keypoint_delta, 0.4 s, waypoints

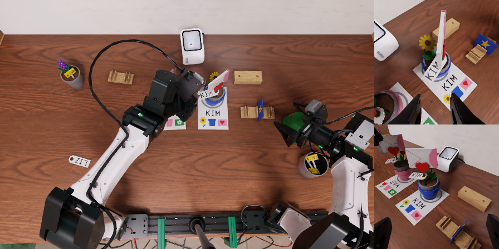R 313 699 277, -66 31 68, 72 0 69, 87. L 37 703 339, 55 62 55, 70 0 -71, 27. Camera 926, 3 94 33, 100 -3 0

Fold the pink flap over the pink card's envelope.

R500500500497500497503500503 L415513388483459564459457548
